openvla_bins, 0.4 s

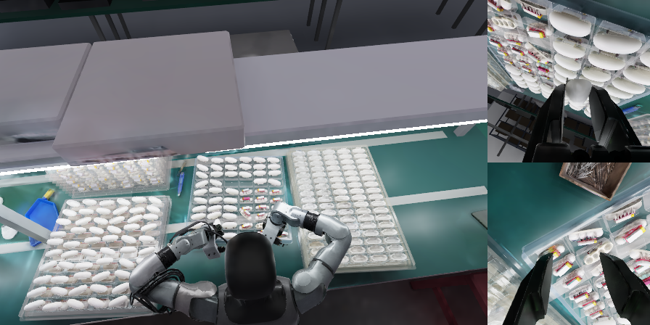R 107 269 998, -10 61 78, -87 -44 23, 47. L -104 252 983, 25 4 97, -93 29 23, 22. Camera 1079, -3 -57 -82

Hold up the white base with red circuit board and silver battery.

100 130 141 138 115 92 146 128 128 128 128 128 128 48
